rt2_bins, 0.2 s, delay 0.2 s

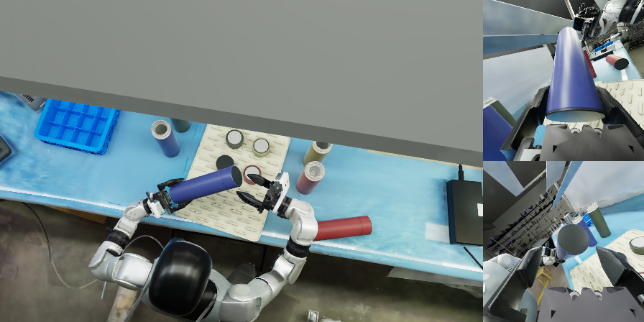R 308 -56 242, 17 98 3, 78 -12 -61, 84. L 258 114 150, 61 -77 20, -62 -61 -48, 62. Camera 53 -124 1328, 28 9 -96, 30 -95 0

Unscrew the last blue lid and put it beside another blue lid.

0 128 128 128 127 128 127 0 128 128 128 128 127 127 191
